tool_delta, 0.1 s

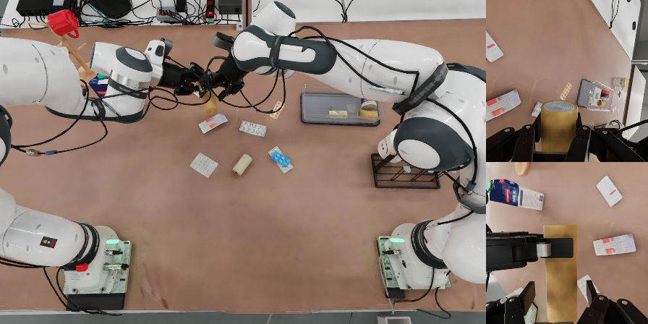R -119 808 538, -60 78 -18, 74 63 23, 71. L -138 821 593, 74 64 21, 61 -77 18, 45. Camera 1038, -2 93 36, 100 2 0

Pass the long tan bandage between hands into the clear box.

R509501510502500502499 L500500500500500500459
